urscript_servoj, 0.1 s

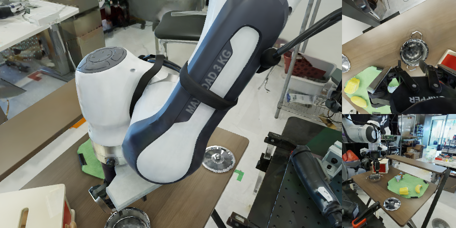R joints 12 39 8 -114 -12 151 50, 554 210 86, -3 -1 -100, 36 93 -2, 55. Camera 300 456 620, 41 -65 -64, -85 -53 0
servoj([0.2025, 0.6790, 0.1476, -1.9853, -0.2139, 2.6355, 0.8728])
rq_move(97)

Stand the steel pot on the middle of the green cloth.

servoj([0.2129, 0.6345, 0.1331, -2.0800, -0.2097, 2.7130, 0.9299])
rq_move(96)
